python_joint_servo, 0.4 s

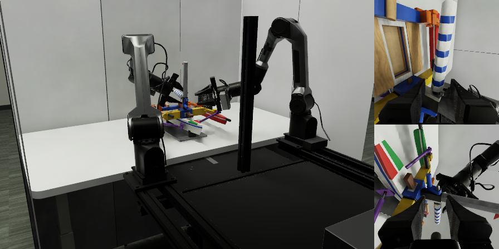R joints 24 101 -27 -40 -59 -85, 296 -47 164, 52 82 -24, 2 26 96, 32. L joints -17 120 -82 -71 61 24, 373 -11 159, -4 -87 -50, 0 -50 87, 39. Camera -816 626 453, 84 -46 -29, -49 -87 -1
right.servo_j([0.414, 1.762, -0.474, -0.693, -1.022, -1.475])
right.gripper.move(0.032)
left.servo_j([-0.295, 2.093, -1.436, -1.233, 1.066, 0.421])
left.gripper.move(0.039)

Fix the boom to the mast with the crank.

right.servo_j([0.355, 1.454, -0.446, -0.736, -0.667, -1.076])
right.gripper.move(0.060)
left.servo_j([-0.170, 1.981, -1.501, -1.134, 1.166, 0.391])
left.gripper.move(0.060)
